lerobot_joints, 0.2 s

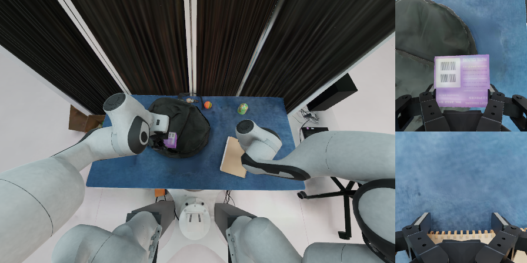R joints 127 -23 -132 -146 -65 133 113, 385 -316 17, -12 -41 -91, -96 28 1, 85. L joints -16 -14 8 -153 -20 139 53, 400 151 180, -1 -26 -97, -100 3 0, 58. Camera 187 1 848, 36 0 -93, 4 -100 1
{"right_j1.pos": 127.2, "right_j2.pos": -23.1, "right_j3.pos": -131.6, "right_j4.pos": -145.6, "right_j5.pos": -65.1, "right_j6.pos": 132.9, "right_j7.pos": 113.1, "right_grip.pos": 100, "left_j1.pos": -15.9, "left_j2.pos": -14.4, "left_j3.pos": 7.7, "left_j4.pos": -152.9, "left_j5.pos": -19.6, "left_j6.pos": 138.8, "left_j7.pos": 53.3, "left_grip.pos": 68}

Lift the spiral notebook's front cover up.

{"right_j1.pos": 120.1, "right_j2.pos": -15.4, "right_j3.pos": -123.0, "right_j4.pos": -149.7, "right_j5.pos": -58.0, "right_j6.pos": 135.5, "right_j7.pos": 101.0, "right_grip.pos": 100, "left_j1.pos": -15.9, "left_j2.pos": -14.4, "left_j3.pos": 7.7, "left_j4.pos": -152.9, "left_j5.pos": -19.6, "left_j6.pos": 138.8, "left_j7.pos": 53.3, "left_grip.pos": 22}
